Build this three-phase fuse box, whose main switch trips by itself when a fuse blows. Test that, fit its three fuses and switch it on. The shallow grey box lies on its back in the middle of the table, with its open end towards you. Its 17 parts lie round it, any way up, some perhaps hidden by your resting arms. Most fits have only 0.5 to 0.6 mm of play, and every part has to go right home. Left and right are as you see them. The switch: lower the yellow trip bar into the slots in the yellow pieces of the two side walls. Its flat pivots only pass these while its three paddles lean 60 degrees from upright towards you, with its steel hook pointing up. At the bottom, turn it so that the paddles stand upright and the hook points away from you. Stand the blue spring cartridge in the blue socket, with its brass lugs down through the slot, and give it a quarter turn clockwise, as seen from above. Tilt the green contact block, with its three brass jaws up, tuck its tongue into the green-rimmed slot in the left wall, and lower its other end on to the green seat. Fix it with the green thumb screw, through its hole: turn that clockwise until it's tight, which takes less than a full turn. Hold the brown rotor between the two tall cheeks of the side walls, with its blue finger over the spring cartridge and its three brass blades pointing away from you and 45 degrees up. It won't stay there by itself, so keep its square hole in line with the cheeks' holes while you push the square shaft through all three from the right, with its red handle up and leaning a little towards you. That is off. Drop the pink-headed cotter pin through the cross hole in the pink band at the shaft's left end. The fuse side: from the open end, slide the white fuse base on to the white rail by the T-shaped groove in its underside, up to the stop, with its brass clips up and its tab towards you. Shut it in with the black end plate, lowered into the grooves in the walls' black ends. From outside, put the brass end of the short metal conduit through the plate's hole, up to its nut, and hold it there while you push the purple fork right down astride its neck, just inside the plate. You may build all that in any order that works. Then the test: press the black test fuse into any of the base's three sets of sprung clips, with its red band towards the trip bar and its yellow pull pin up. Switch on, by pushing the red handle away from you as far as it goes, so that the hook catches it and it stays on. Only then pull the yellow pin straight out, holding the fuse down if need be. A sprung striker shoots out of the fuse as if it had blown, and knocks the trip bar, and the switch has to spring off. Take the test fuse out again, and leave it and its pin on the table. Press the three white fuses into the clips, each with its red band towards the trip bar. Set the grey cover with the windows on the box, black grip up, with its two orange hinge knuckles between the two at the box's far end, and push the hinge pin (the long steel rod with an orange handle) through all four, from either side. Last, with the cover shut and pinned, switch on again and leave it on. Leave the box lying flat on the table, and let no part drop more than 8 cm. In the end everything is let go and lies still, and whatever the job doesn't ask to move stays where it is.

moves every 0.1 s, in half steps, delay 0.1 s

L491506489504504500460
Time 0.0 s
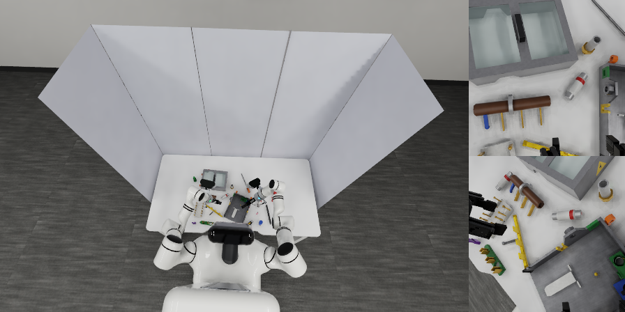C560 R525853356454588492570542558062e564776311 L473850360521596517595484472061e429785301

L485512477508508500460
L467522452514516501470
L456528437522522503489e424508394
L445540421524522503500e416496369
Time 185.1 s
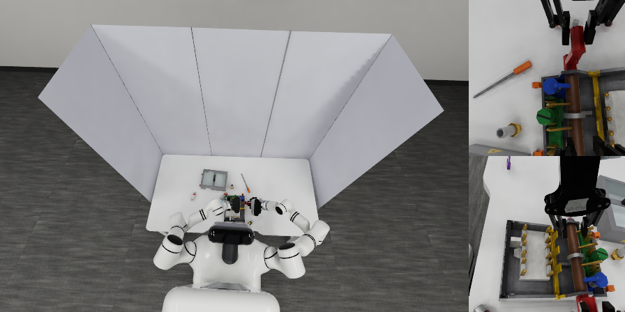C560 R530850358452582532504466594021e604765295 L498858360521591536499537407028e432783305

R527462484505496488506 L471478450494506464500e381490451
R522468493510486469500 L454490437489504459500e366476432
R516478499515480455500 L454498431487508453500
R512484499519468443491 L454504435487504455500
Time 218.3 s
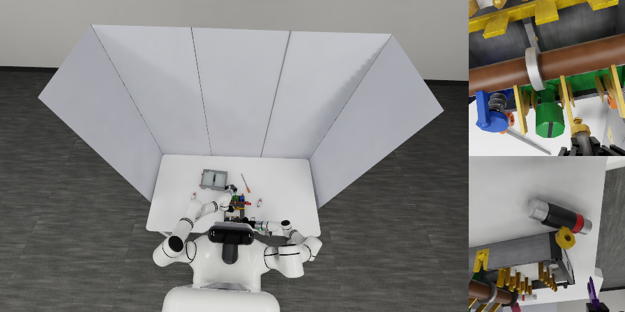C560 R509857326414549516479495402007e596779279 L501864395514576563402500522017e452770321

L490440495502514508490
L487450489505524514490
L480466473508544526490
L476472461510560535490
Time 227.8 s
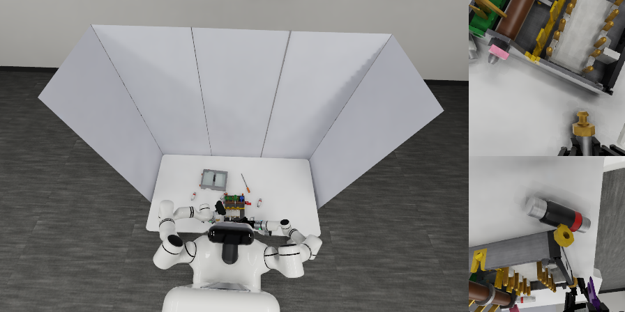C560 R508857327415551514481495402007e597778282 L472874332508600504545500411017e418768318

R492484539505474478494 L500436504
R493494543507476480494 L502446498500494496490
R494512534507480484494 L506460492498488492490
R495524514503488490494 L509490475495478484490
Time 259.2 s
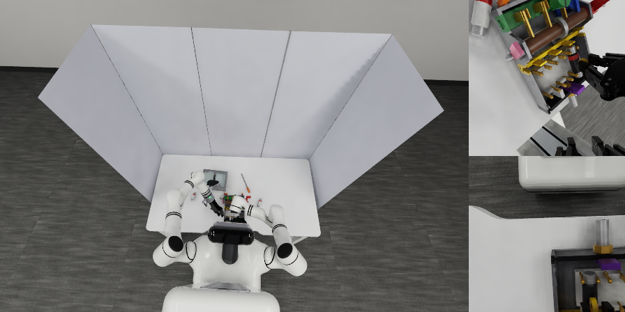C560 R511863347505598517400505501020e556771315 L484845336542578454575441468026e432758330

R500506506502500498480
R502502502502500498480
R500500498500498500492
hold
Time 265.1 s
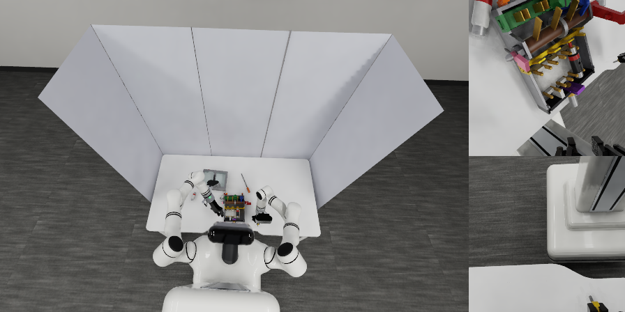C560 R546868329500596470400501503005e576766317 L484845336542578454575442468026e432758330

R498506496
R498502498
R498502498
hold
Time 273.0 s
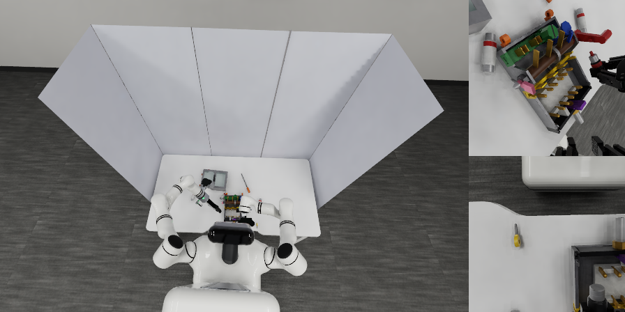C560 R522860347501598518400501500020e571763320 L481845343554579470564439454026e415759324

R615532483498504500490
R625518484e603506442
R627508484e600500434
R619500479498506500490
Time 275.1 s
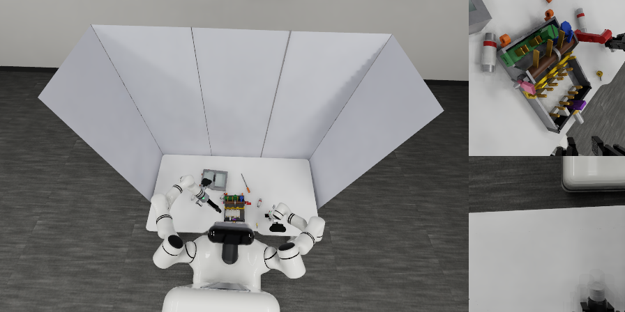C560 R568874343501598518400501502020e602765299 L481845343554579470564439454026e415759324

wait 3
R500506498
R500510498
R500512498
R500510500
R502508498
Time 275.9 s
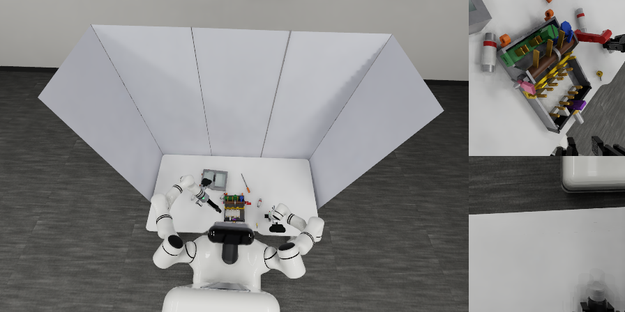C560 R568876342501598518400501502020e601766298 L481845343554579470564439454026e415759324

R502506498
R500504500500502500514
R500502502500502500508
hold
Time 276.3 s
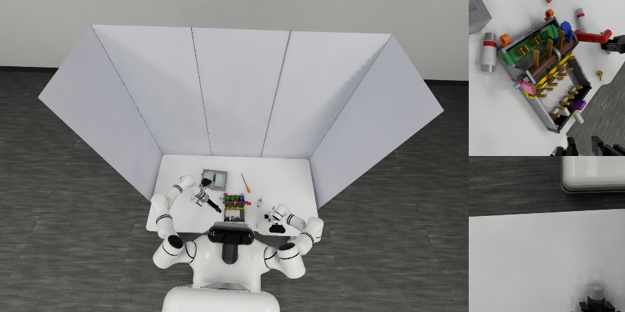C560 R568877342501598517400501503025e601766298 L481845343554579470564439454026e415759324

hold
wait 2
R500484498
R500470496
R506454494
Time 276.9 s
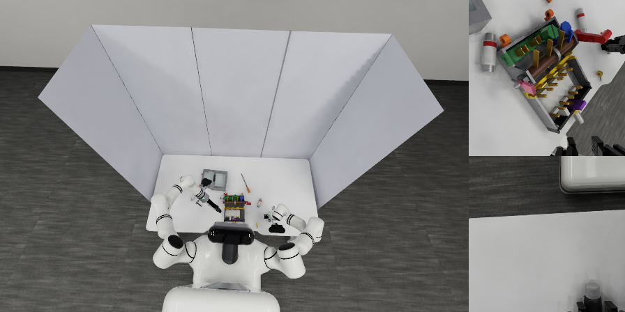C560 R567875342501598517400500503028e601765298 L481845343554579470564439454026e415759324

R508444492
R516460499500496506500
R524480507501492512500e531476474
R539486510499492520500e540468464
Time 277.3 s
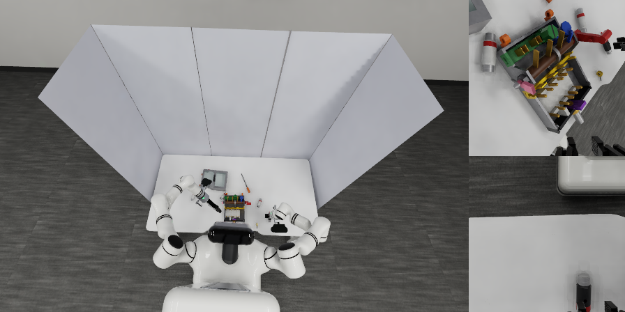C560 R567866341496598518400496499028e607760297 L481845343554579470564439454026e415759324

R543488509498490530500
R551478515500492530500
R549470515502496528500
R535476508501500522500
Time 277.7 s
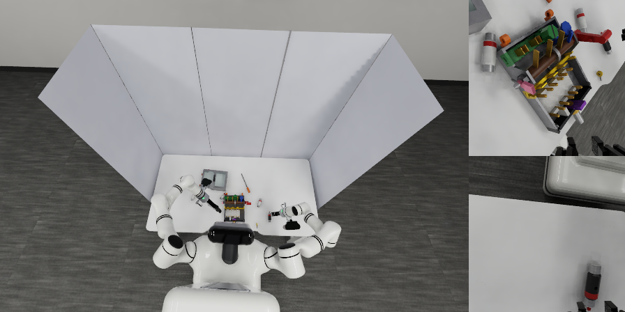C560 R574862344474595516404476487028e613754291 L481845343554579470564439454026e415759324

R524488499497502514500
R510496495496500506500 L508496508500492498500
L519492517498486496500
L534482534494472492500
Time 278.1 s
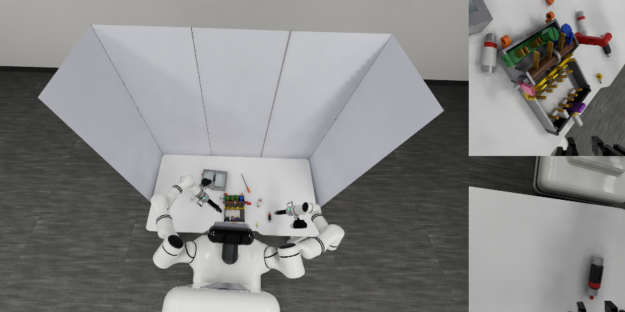C560 R578860345466593516406468487028e614754288 L482845344556578472565438456026e415759323

L547476547491462490500
L530484528496478494500
L508494506
hold
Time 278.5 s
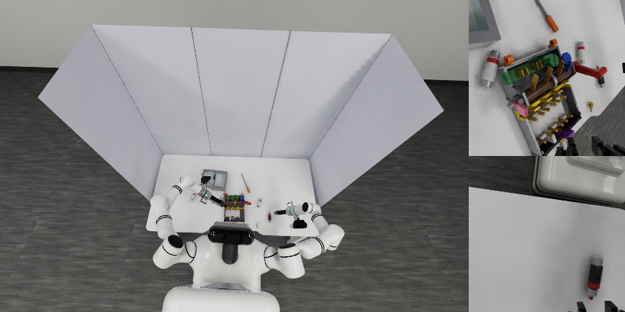C560 R578860345466593516406468487028e614754288 L488841350564574479569433471026e415760323

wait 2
L522484527494478492508
L543468552487456487508
L548462565485450483505
L542460566483452483500
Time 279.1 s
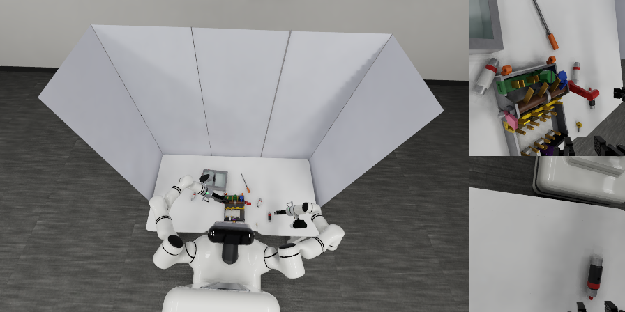C560 R578860345466593516406468487028e614754288 L494837357571569489568428490032e414760322

L534458568481452483500
L532454568481454481500
L524454569479452479500
L520454569477452477500
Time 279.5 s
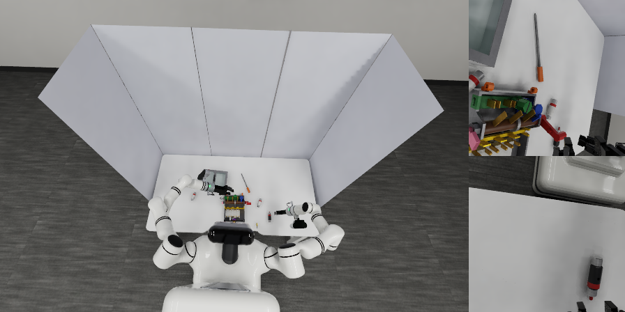C560 R578860345466593516406468487028e614754288 L501828371581559507556421525033e413762320

L510456570474454475500
L506456572474454475500
L496460572472454476500
L492458571472454474500
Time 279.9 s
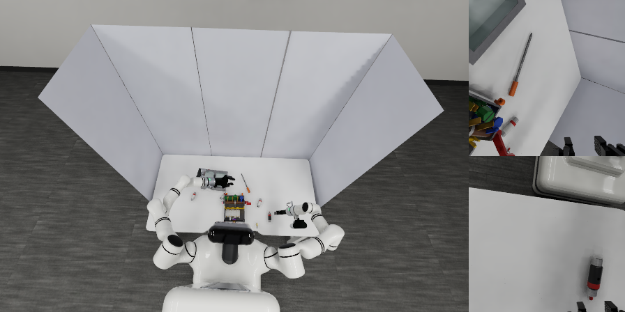C560 R578860345466593516406468487028e614754288 L503818386584547525527422556033e412763319

L486460569470454472500
L480462567472456472500
L472464568470456470500
L468468566470456470500
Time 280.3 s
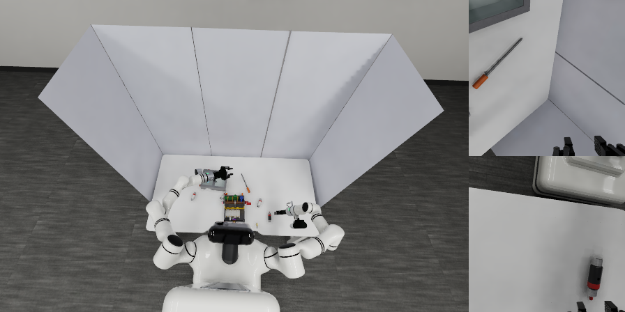C560 R578860345466593516406468487028e614754288 L500810401582537544489436576033e411764317

L460472565470456468500
L458476561470458468500
L449482557468458466500
L449484553468460464500
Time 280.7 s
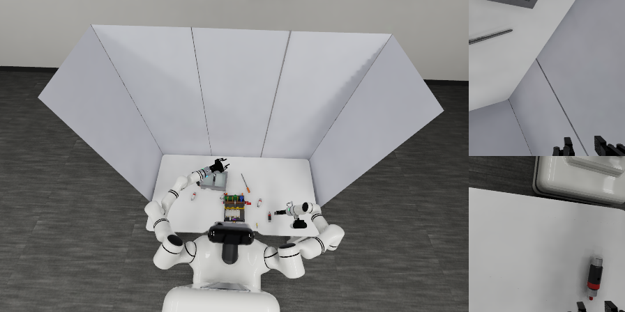C560 R578860345466593516406468487028e614754288 L491804414573531561450463578033e410764316

L443492548468458464500
L441496546468458464500
L438502540468460464500
L436506538470460464500
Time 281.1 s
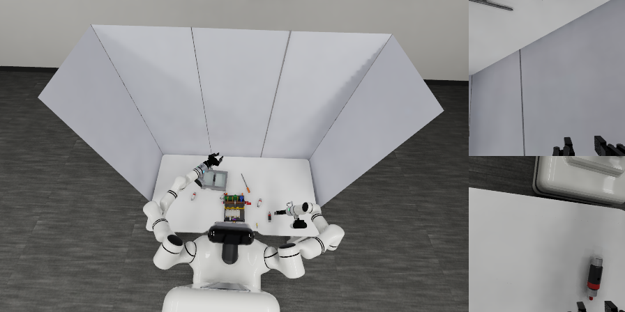C560 R578860345466593516406468487028e614754288 L480803424560529574422500563033e408763316

L434510532470460462500
L433514526470458460500
L433522520470458460500
L433526514470460460500
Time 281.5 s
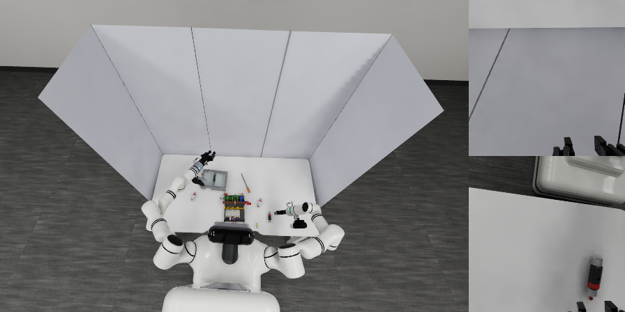C560 R578860345466593516406468487028e614754288 L466805431545531584413538532033e406762316

L432530508470460460500
L432532504470458460500
L438540496470458460500
L437542492472458460500
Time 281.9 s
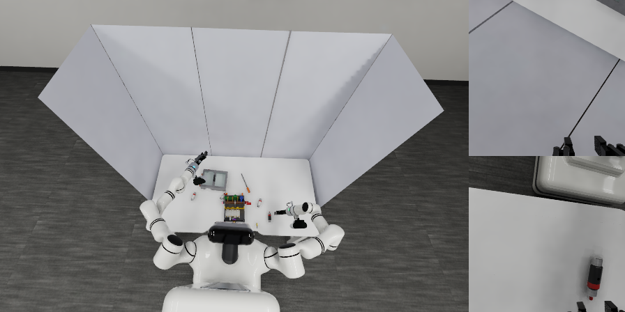C560 R578860345466593516406468487028e614754288 L452811432529539587426567495033e404760315

L441546484472458460500
L441546480472456460500
L448546473472456462500
L450550467472458462500
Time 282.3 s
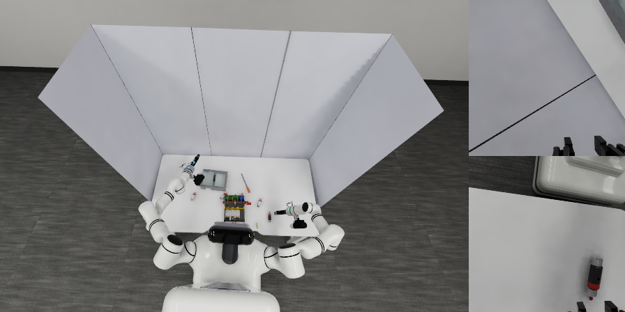C560 R578860345466593516406468487028e614754288 L440821429515551585456580460033e403760314

L456552461472456462500
L455552457472454462500e501522484
L469554450474456464500e503524482
L471558444472456464500
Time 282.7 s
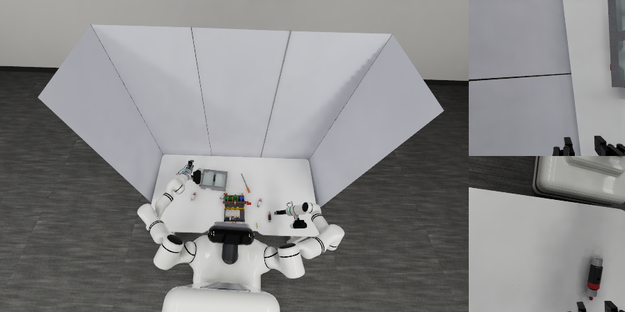C560 R578860345466593516406468487028e614754288 L431831420505564576497576436033e403763312

L476554439472456466500
L478550437472454468500
L486550431472456470500
L488548427472456470500
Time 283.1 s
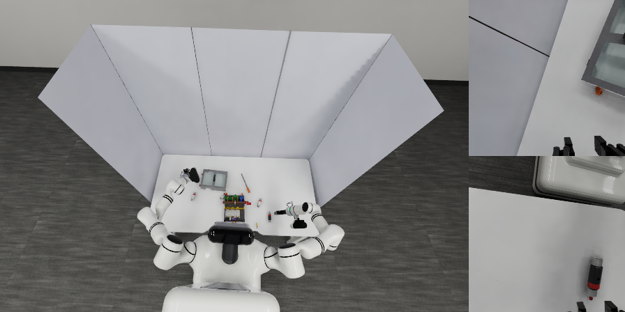C560 R578860345466593516406468487028e614754288 L425842408500578562539558428033e403766309

L493544422470456472500
L497542420470456474500
L505536420472456476500
L507534413470456476500
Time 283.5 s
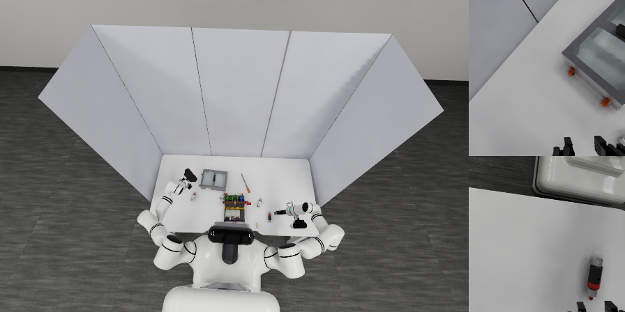C560 R578860345466593516406468487028e614754288 L424851392499589545571532438033e404768307

L511528413469458478500
L511524413469458480500
L514518427475466485500
L510514437479472489500
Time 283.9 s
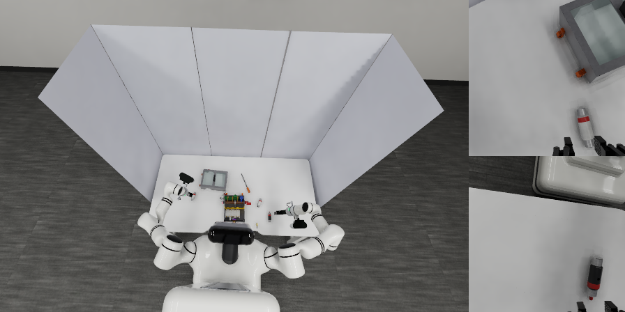C560 R578860345466593516406468487028e614754288 L426856374503597525591508460033e404771305

L508518461488484493500
L505526478492492496500
L503530490
L502530496
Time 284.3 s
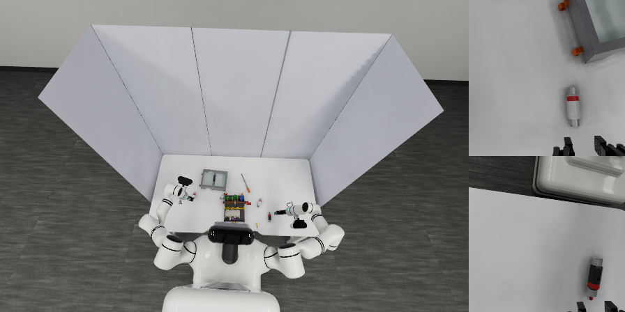C560 R578860345466593516406468487028e614754288 L427861367505599517595500470033e405772304

L500516500
L500506500
hold
hold
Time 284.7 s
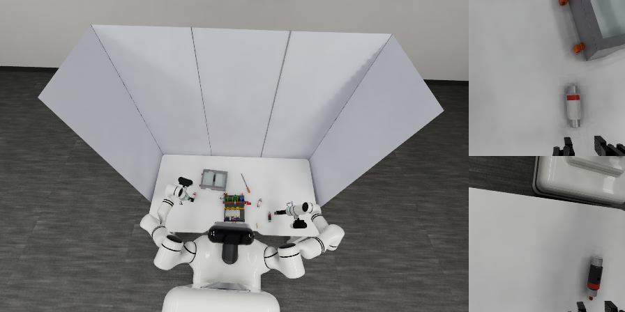C560 R578860345466593516406468487028e614754288 L427863367505599516596500471033e407773304

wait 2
L503506510
L505510522
L514518539
L519526549
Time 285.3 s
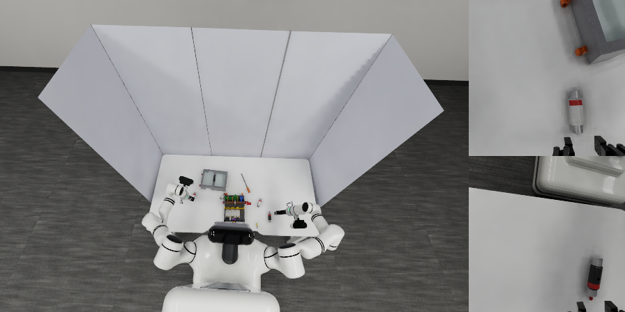C560 R578860345466593516406468487028e614754288 L427865370504599516595501470033e409773307

L518532539
L513538523
L507534510
L506524508
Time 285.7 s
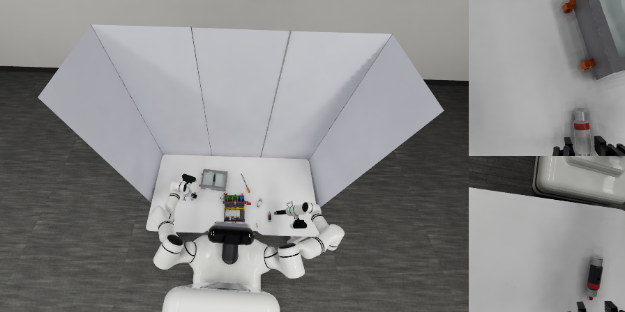C560 R578860345466593516406468487028e614754288 L429873376504599516595501470033e417772314

L506518506
L506514504
L504506502502500498477
L504500502502500498477
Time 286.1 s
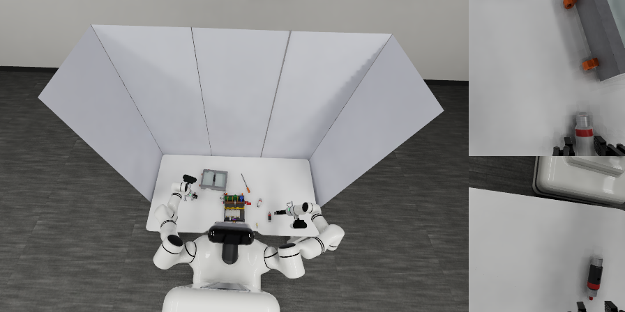C560 R578860345466593516406468487028e614754288 L430876377504599516595501470028e421772316

L500500500500500500485
L500500500500500500490
L500500500500500500490
L500500500500500500490
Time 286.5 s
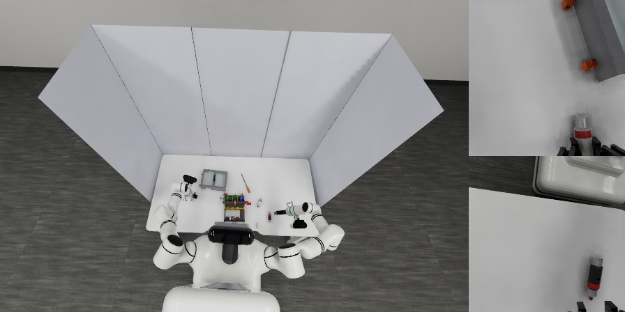C560 R578860345466593516406468487028e614754288 L430876377505598517595501469019e420773315

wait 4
R494488506502500504500 L500484500
R489476511502502508500 L500466500
R481454521505506516500 L498448500
R476438528507508520500 L496436496
R470428532507508524500 L507446488500498500490
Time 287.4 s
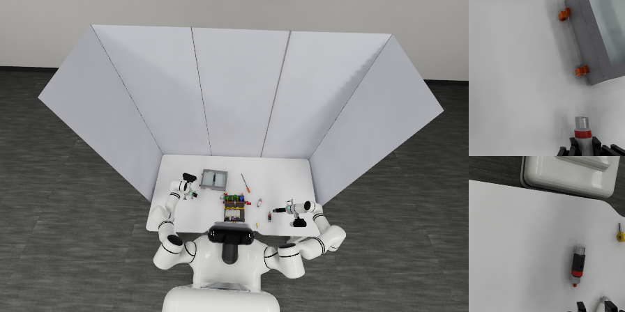C560 R574852348458589519409460488028e615753287 L431868377505598517595500470019e416772314

R468424532506508526500 L517462477
R474434530505508522500 L541486453498496500490
R479446523505504516500 L556502439498492502490
R487464515503504512500 L580512427498492500490
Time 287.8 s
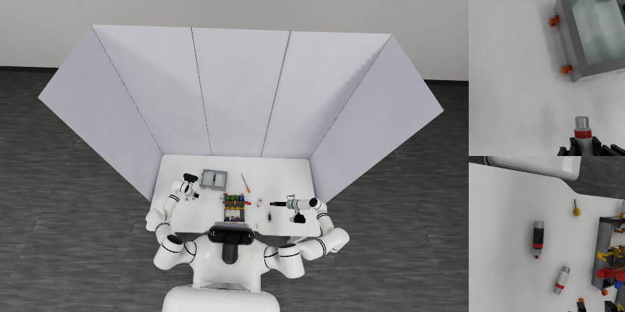C560 R567838355445580526417446490028e616751285 L437861371504598517597500474019e413773309

R491474511502502508500 L590512428500490500490
R498488504 L602506432500490500490
R502496502 L607500439500490500490
L611492449500490500490
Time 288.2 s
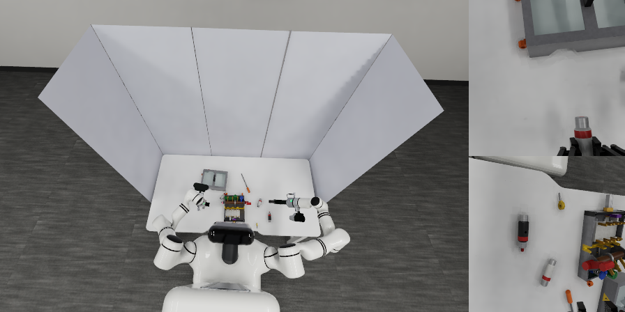C560 R565834356441576527419442490028e616751285 L456863357502599517599500483019e420781304

L611488453500490500490
L616480463500492500490
L616476469500490500490e580494529
L611472481502490500490e577480539
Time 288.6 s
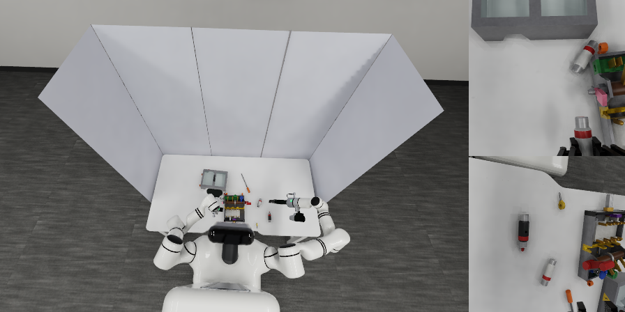C560 R565833356442576527419442490028e616751285 L479860348501599517600500493019e435784305

L604470490500494500490
L584482495500496500490
L568494496500496500490
L540520500e528472528
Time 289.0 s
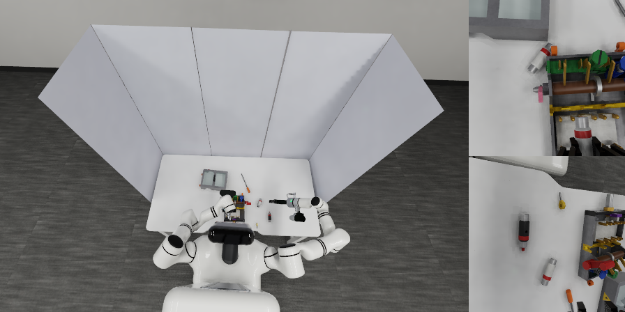C560 R565833357442576527419442490028e616751285 L498856346500599517600500499019e450780311

L524540501
L504540502
L502532498
L502516498e499492510
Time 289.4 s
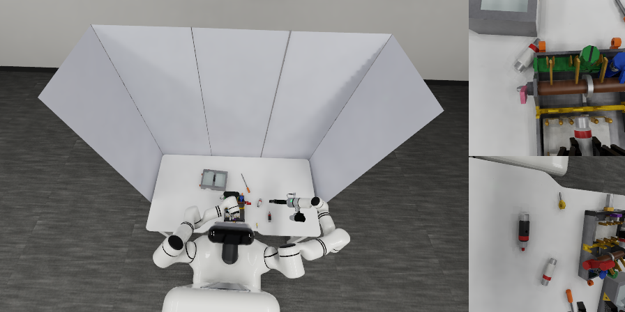C560 R565833356442576527419442490028e616751285 L503863346500598517600501500019e454777314

L500504498e499492510
hold
hold
hold
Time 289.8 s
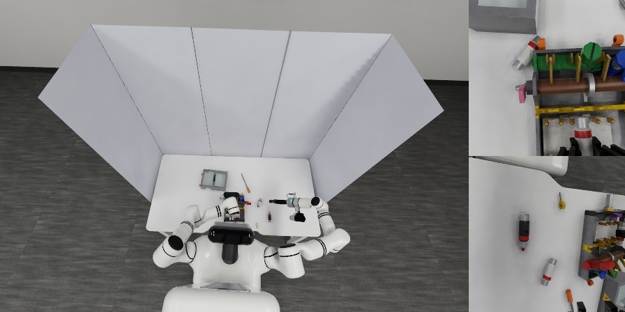C560 R565833356442576527419442490028e616751285 L503864346500599517600500500019e454776315

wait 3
L500502500500498502490
L500502502500498506490
L502510500
L502516500e505484514
L500518500e501486516
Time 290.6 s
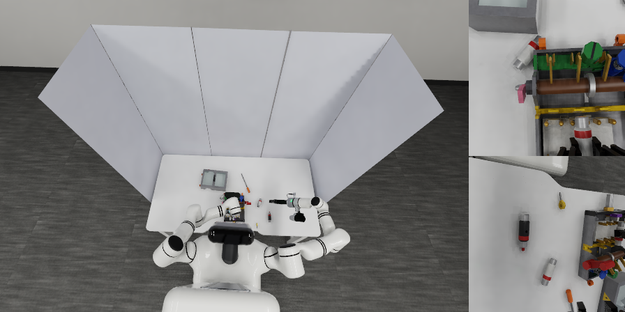C560 R565833356442576527419442490028e616751285 L503865346497598517600503501019e456775315

L498514504
L500512502
L498512500
L498512500e501486512
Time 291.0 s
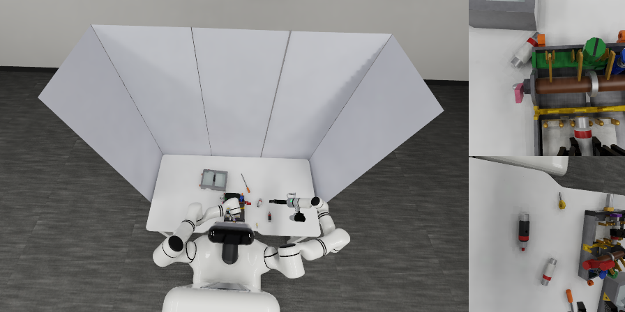C560 R565833356442576527419442490028e616751285 L503868346497598517600503501020e456773317

L498512498e503482516
L500504502
hold
hold
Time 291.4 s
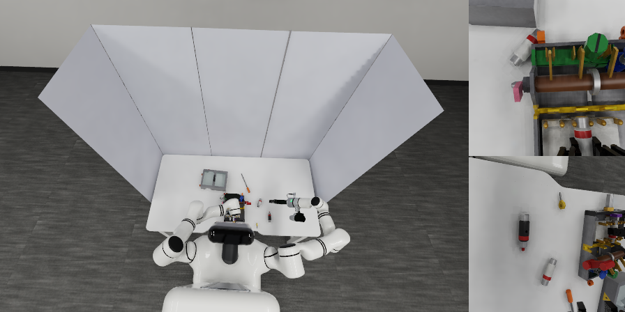C560 R565833356442576527419442490028e616751285 L503870346497598517600503500020e457772319

hold
L500500502500500500514
L498500502500500500506
hold
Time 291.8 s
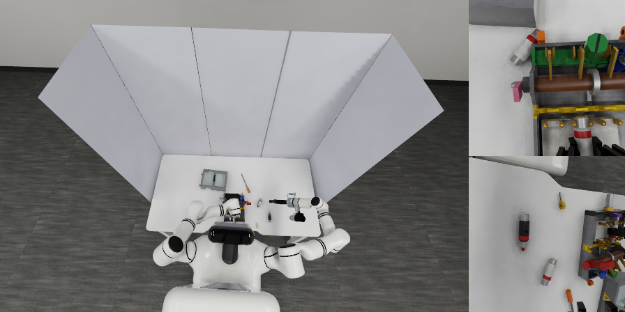C560 R565833356442576527419442490028e616751285 L503870346497598517600503500025e457772319

hold
hold
hold
hold
R496510506496504494516 L500488498
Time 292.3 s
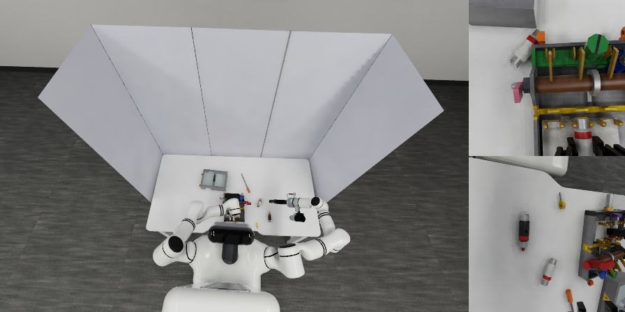C560 R565833356442576527419442490028e616751285 L503870346497598517600503500026e456771319

R493518512491508489516 L502474496
R481530525491512479510 L504452492
R478544535488518469500 L505436490
R469548546488518463491 L500438494500500498500e482462533
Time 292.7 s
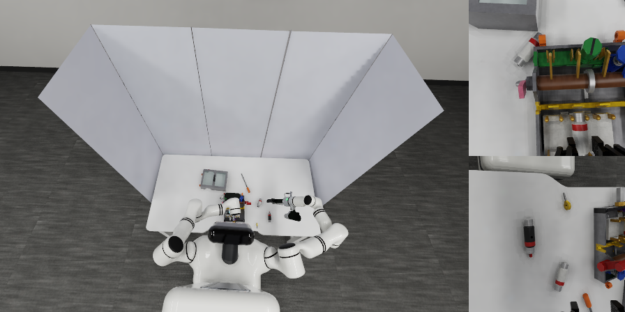C560 R564840358454585525413451505043e614748292 L503863344497598517600503500026e454769321

R465550556487520459491 L494446498498502496500e476460535
R455550557490520461494 L475462514494510492500
R453552553492518460500 L461476522489512487500
R454546539492514466500 L444480529483514481500
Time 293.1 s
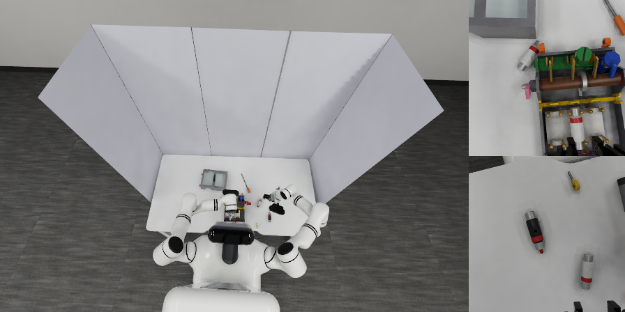C560 R561852368487597520406481529035e600746313 L500853345502599513600499494026e446763327

R456538529492512474500 L438478530480518475500
R469530516495508482500 L442478528485512477500
R474522508497504488500 L453480519487510481500
R486510503498502494500 L471484514489506487500
